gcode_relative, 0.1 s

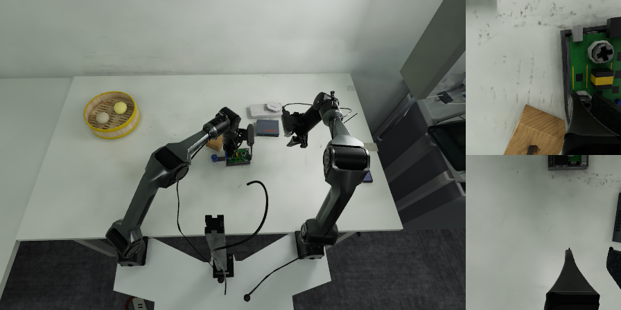R 363 -262 115, 0 34 -94, 100 7 3, 38. L 368 -41 42, 6 -4 -100, -100 7 -6, 16. Camera -189 -16 972, 49 -3 -87, -3 -100 1

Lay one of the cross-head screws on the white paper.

T1 G91 G1 X0.0 Y0.0 Z0.0 A0.0 B0.0 C0.0 S37.6
T2 G91 G1 X-2.6 Y2.3 Z9.9 A-0.8 B-0.8 C0.3 S0.0
